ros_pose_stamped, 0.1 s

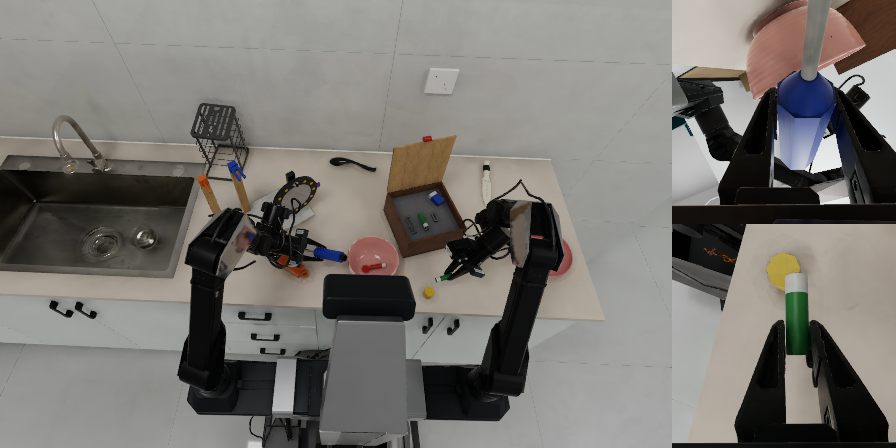R 282 -279 77, -28 56 -78, 95 27 -15, 13. L 328 86 98, 8 -84 -54, 88 -19 43, 29. Camera -172 47 1051, 53 0 -85, 2 -100 2
right_pose: {position: {x: 0.2816, y: -0.2793, z: 0.0774}, orientation: {x: -0.590, y: -0.736, z: -0.138, w: 0.303}}
right_gripper: {position: 0.0133}
left_pose: {position: {x: 0.3276, y: 0.0864, z: 0.0984}, orientation: {x: 0.740, y: 0.471, z: -0.216, w: 0.428}}
left_gripper: {position: 0.0290}

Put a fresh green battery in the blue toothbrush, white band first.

right_pose: {position: {x: 0.2806, y: -0.2545, z: 0.0922}, orientation: {x: -0.628, y: -0.719, z: -0.104, w: 0.280}}
right_gripper: {position: 0.0000}
left_pose: {position: {x: 0.3277, y: 0.0863, z: 0.0985}, orientation: {x: 0.741, y: 0.471, z: -0.216, w: 0.428}}
left_gripper: {position: 0.0000}
